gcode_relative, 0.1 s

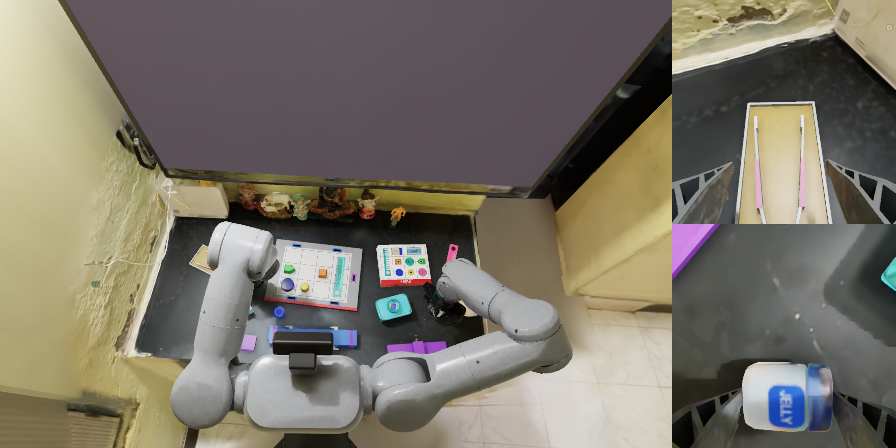R 286 -392 38, -1 0 -100, 65 76 0, 47. L 421 311 86, 30 66 -68, 90 -43 -1, 56. Camera -88 -43 1285, 48 -2 -88, 1 -100 2

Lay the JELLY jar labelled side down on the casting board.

T1 G91 G1 X-8.5 Y12.3 Z14.3 A1.7 B2.1 C-1.8 S36.6
T2 G91 G1 X-5.8 Y-19.1 Z14.1 A-7.0 B3.4 C-0.3 S57.4
